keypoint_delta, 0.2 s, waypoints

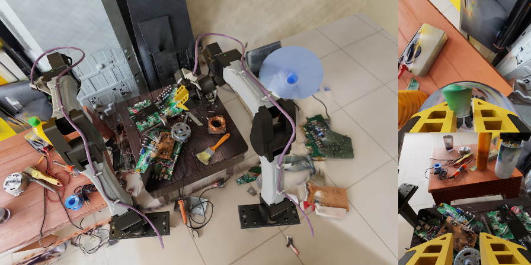R -78 605 444, -87 40 -29, -31 2 95, 20. L -545 691 498, -65 75 7, 17 5 98, 10. Camera 843, -1 88 47, 100 2 0

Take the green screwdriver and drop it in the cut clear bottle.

R500500500499501504501500496 L501486498497495500500498520
